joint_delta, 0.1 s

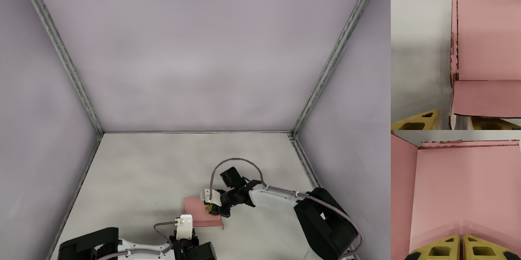R joints 33 101 55 -18 -33 -50, 264 -23 53, 0 66 -76, 100 0 0, 0. L joints -76 92 37 -19 -48 -70, 187 73 45, 76 0 -64, 1 -100 1, 18. Camera -73 42 861, 70 -2 -71, -1 -100 1

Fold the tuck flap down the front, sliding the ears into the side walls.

R502503505487512503500 L494506510483507488512
